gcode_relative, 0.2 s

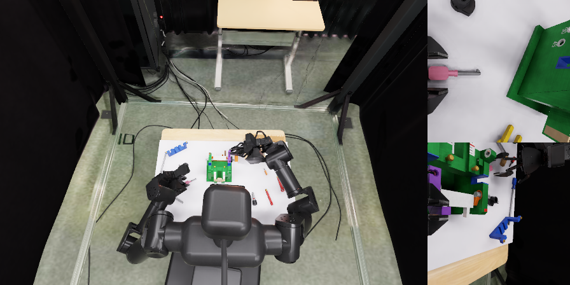R 481 -56 135, 1 87 -49, 100 1 3, 10. L 332 199 23, 23 -47 -85, -90 -44 0, 36. Camera -88 36 1337, 46 1 -89, 3 -100 1

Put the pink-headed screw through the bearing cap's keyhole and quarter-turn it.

T1 G91 G1 X0.0 Y0.0 Z0.0 A0.0 B0.0 C0.0 S0.0
T2 G91 G1 X0.6 Y-1.9 Z-3.3 A0.0 B0.0 C0.0 S36.3
